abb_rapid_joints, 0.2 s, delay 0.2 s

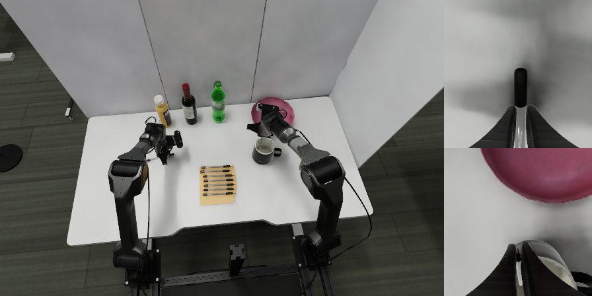R joints 21 114 -85 -13 47 40, 452 -183 126, 40 -1 -92, -23 -97 -9, 4. L joints -11 127 -90 6 53 66, 436 243 19, 5 6 -100, -98 -18 -7, 8. Camera -133 16 1063, 49 -2 -87, -8 -100 -2
T_ROB_R: MoveAbsJ [20.8,114.0,-85.3,-12.7,46.8,39.9], vmax, fine, tool0;
T_ROB_R: g_MoveTo 3.6;
T_ROB_L: MoveAbsJ [-10.7,127.1,-90.5,5.6,53.4,65.7], vmax, fine, tool0;
T_ROB_L: g_MoveTo 8.2;

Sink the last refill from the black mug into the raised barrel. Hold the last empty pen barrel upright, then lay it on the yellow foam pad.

T_ROB_R: MoveAbsJ [19.4,108.9,-94.9,-7.4,54.1,31.5], vmax, fine, tool0;
T_ROB_R: g_MoveTo 0.0;
T_ROB_L: MoveAbsJ [-19.9,99.1,-55.7,9.2,17.5,28.5], vmax, fine, tool0;
T_ROB_L: g_MoveTo 0.0;
